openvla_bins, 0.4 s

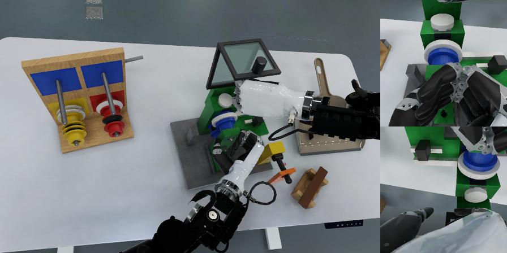R 141 -84 673, -18 -23 96, -97 17 -14, 32, tips -34 98 197, -38 154 216, -44 110 161, -64 116 153, -85 122 146. L 96 33 719, -32 -47 82, 95 -16 28, 43, tips 40 101 193, 42 178 205, 46 120 151, 68 124 144, 89 128 137. Camera 762, 18 -40 -90

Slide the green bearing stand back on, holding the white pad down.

133 127 128 128 128 127 102 128 128 128 128 128 128 128 128 128 128 128 128 128 128 128 128 128 128 128 128 128 75 128 128 128 128 128 128 128 128 128 128 128 128 128 128 128
